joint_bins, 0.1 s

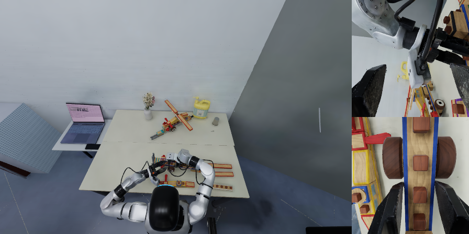R joints -102 -42 83 8 56 57 50, 299 -27 121, -3 31 -95, 99 -9 -6, 31. L joints -15 72 -13 -37 8 -18 -12, 247 37 236, 46 -88 -6, -16 -2 -99, 71. Camera -57 -44 1066, 65 2 -76, 3 -100 -1

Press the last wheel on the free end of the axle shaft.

129 134 129 132 126 126 128 0 130 131 133 130 124 124 127 221
